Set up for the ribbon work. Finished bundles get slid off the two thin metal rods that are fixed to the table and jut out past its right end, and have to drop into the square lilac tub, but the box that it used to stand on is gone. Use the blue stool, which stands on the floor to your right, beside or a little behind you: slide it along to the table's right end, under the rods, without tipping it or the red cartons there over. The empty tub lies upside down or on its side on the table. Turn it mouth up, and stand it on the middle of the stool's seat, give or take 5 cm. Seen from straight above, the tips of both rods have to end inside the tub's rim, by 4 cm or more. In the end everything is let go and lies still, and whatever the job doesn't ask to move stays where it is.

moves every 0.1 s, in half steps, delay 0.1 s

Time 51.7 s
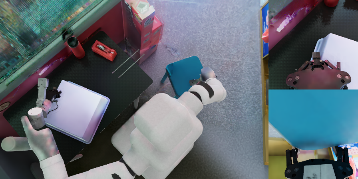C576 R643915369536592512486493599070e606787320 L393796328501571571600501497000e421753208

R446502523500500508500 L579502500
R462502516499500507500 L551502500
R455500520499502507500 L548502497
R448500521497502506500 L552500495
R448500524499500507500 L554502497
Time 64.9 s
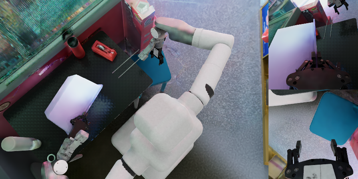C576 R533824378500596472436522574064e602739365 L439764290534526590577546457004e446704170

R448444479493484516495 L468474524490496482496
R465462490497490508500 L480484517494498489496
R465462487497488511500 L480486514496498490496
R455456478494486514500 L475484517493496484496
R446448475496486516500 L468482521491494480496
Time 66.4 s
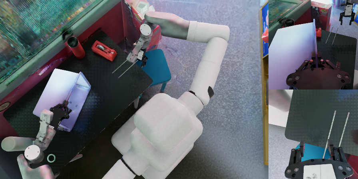C576 R502796361478588458414503551051e593728369 L418756302534530589594500465004e435723175

R452466469499490516493 L469500509496494482496
R443460464499490521495e479482507 L462502510496492479496
R462472473500492514500e484480504 L476500507497496486496
R465476476500492511500 L484502504499498490496
R450470468499492516500 L484504501499498490496
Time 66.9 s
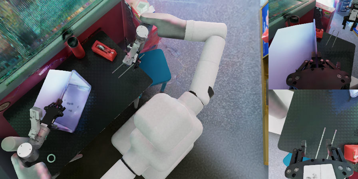C576 R491788354470584455411492545044e589726371 L411756304533529590594486470004e432730178

R443464461500490520500 L482504502499496490496
R463474472501492513500 L489504500499498493496
R460476472500494511494
R449470466500494517494
R442466459502492518500
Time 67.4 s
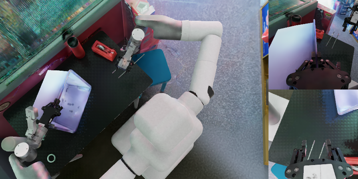C576 R480782347462579453410481540041e584725372 L408757304533528590594481472004e431732179

R462476470500492511500
R460478469501494513500 L501500499500500500535
R449474469501494516500 L501500499500500500535
R442470459502492518500 L501500499500500500528
R460478472501496513500 L501500501500500500510
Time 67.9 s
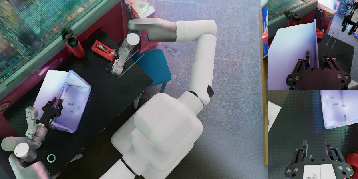C576 R466775338453574451412467534039e577725373 L408757304533528590594481472035e431732179

R460480472501496513500
R449476466501494516500
R440472458502492518500
R459480473501496513500
R459480473501496513500 L499486499
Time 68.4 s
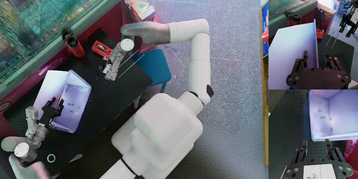C576 R456770331447569450415457530039e570725374 L408757304533528590594481472037e431732179

R448476471501496516500 L497472497
R440474461503496517500 L497462497
R459482473503498511500 L497472497
R457482472501496513500e466516497 L489472489501498501500
R445478471501496516500e456520496 L477468477500494500500
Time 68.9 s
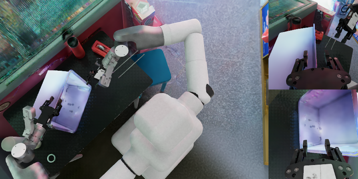C576 R445765324441563450420446527039e561726374 L408751303533528590594480472037e432731178

R439474459500494517500 L470462470500490500500
R460482472500496511500 L479474479499492501500
R459482473501498513500 L474476475500492503500
R446478469501498516500 L467468468500490500500
R439474459503494517500 L457464458500486500500
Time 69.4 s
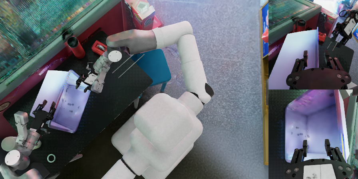C576 R431759316434555450428435524039e551729372 L401743296526528592596480479037e435724175

R457482472501496513500 L470476470499490501500
R457482472501496513500e463516489 L470478470499490501506
R448478468501496516500 L466470463500488500506
R439474456500494517500 L456464456500486500500
R459482473500496511500 L470476470499490501500
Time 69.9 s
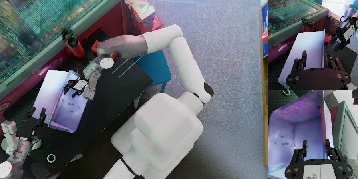C576 R418754307429548448436426520039e541731369 L392736288516528595597480489042e440716172

R483492489 L469474469499490501500
R494498500 L463468461500488500500
L457464458501486501500
L472478472500490500500
L480482477500492500505
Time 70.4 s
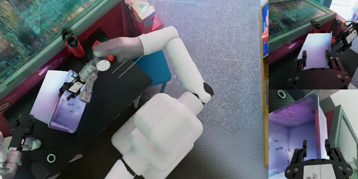C576 R416754306429546447437425519039e538731368 L385729280507528596598481498042e443712170

L480480477500494500505
L477480477500494500500e504506496
L482482482500494500500e501508496
L487486487
L489490489501496501500
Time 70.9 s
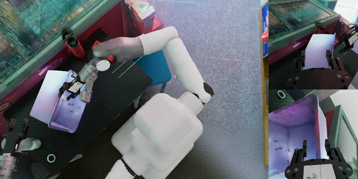C576 R416754306429546447437425519039e538731368 L381726276503528596598480503047e444712169

L490490490
L490490490499496501500
L490490490
L489490489500496500500
L493496493
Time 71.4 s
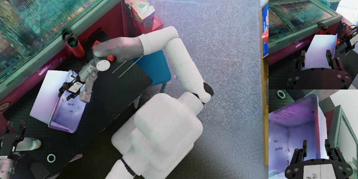C576 R416753306429546447437425519039e538731368 L379723274501529596598481505047e445712168

L496498496
L499500499e499510499
Le499510499
hold
hold
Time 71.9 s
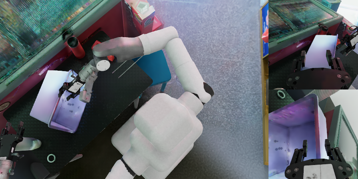C576 R416753306429546447437425519039e537731368 L378723273500528596598480506047e445713168

hold
R496500493
R493500487
R479514493
R469526503
R476526504
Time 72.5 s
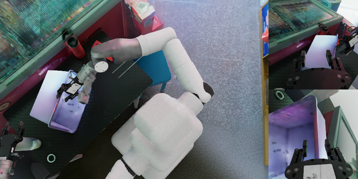C576 R413754305428546447438424519039e535731367 L378723273500528596598480506047e445713168

R480522503
R480520503
R482522504
R487516501
R490512501
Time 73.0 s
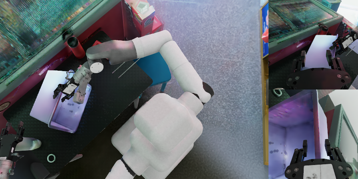C576 R408759306428546447437424519039e531733364 L378723273500528596598480506047e445713168

R490512501
R492512503
R496508501501500499462
R500504500501500499462
R500504500501500499474
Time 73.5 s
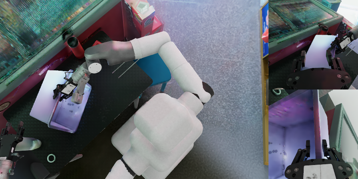C576 R406761306428546447437424519020e529734363 L378723273500528596598480506047e445713168

R501504501501500499488
R501504501501500499488
R501504501501500499488
R506498500
R513492499
R510492499
R506494497
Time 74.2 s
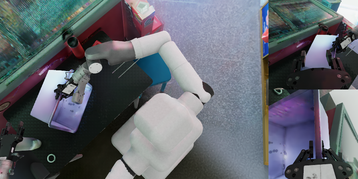C576 R407761306429547448437425519013e530733364 L378723273500528596598480506047e445713168

R501494499
R501494499
R500496497
R500496497
R500496497
R501496499
R501496499
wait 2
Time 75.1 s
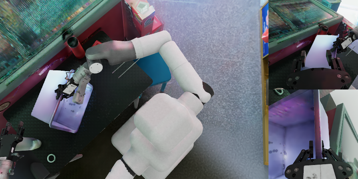C576 R408760306429547448436425518013e531733364 L378723273500528596598480506047e445713168

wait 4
R504484504493504499490
R511470508487508496490
R520460514483510494490
R526456517482512493490
R528452528479516490490
R530454535476518487490
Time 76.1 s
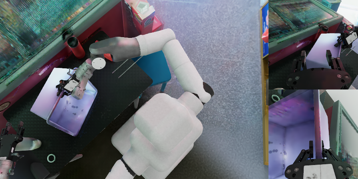C576 R413751309426544448435434537013e536733367 L378723273500528596598480506047e445713168

R526462545476520485490
R524470547476522485490
R521478549477522483490e527516510
R523484551477522483490e524518507
R521494552476522482490
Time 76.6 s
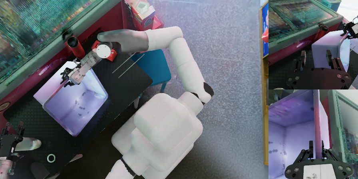C576 R418744320423544453436452559013e543733370 L378723273500528596598480506047e445713168

R521498552476522482490
R521502555476524482490
R524506555477524480490
R526510554477522480490
R527512552477522483490
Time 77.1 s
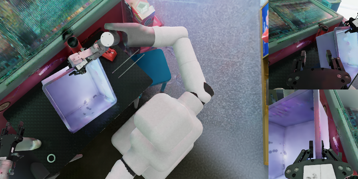C576 R424744334422548460444477580013e550736372 L378723273500528596598480506047e445713168

R529520554477524483490
R531524551477524480490
R534528548476524482490e525530500
R536528546477524483490e528530500
R540536542474524483490
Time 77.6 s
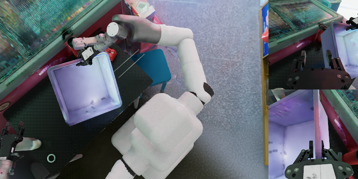C576 R432748347422553466462502592013e557741372 L378723273500528596598480506047e445713168

R543538539474522483490
R548544537476524485490
R550546532474524486490
R531530514483512492490e541496501
R531534514484514493490e547484504
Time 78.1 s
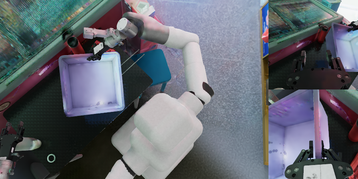C576 R443758356424557470484528595013e567748371 L378723273500528596598480506047e445713168

R544540521483520489490
R537540517487514490490
R530534507487512493490
R531530506484514493490e541488498
R533534507484514493490e544482498
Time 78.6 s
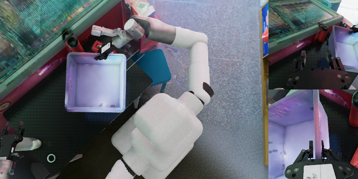C576 R451766360423559474499541591013e577747371 L378723273500528596598480506047e445713168

R525526508490510493490
R520520503491506494490
R516520499493506496490
R514520500493506496490
R513516499494504497490e516488499
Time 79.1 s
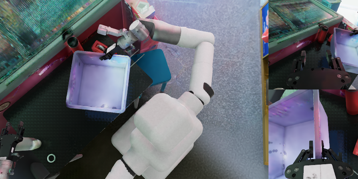C576 R456770362424560476508546589013e583745370 L378723273500528596598480506047e445713168

R510514499494504497490e514486500
R510512499494504497490
R510510499496504499490
R508510500496504499490
R506508497
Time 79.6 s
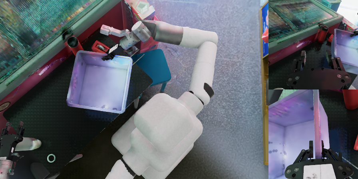C576 R458772362424561477512548587013e586744370 L378723273500528596598480506047e445713168

R501506496
R501504496
R500504497
R500504497
R499504496
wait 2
